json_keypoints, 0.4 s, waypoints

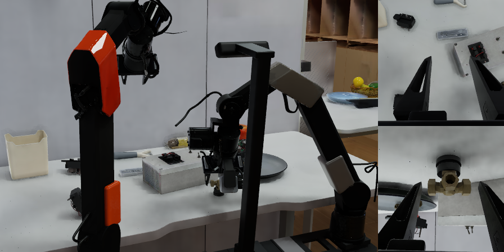R 183 -35 40, 49 -12 -87, 25 97 1, 64. L 255 176 322, 75 -12 -65, -17 -99 -1, 43. Camera -902 494 528, 89 -36 -26, -38 -93 0
{"right": {"points": [124.4, -20.6, 144.1, 172.2, -75.2, 39.8, 193.6, 5.8, 40.8]}, "left": {"points": [164.8, 191.0, 400.2, 249.5, 144.9, 322.0, 260.2, 207.5, 322.5]}}

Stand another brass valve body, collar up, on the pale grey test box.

{"right": {"points": [125.6, -22.0, 141.1, 174.1, -71.4, 36.5, 192.9, -0.3, 37.5]}, "left": {"points": [165.0, 191.1, 400.2, 249.5, 144.6, 321.9, 260.4, 207.9, 322.4]}}
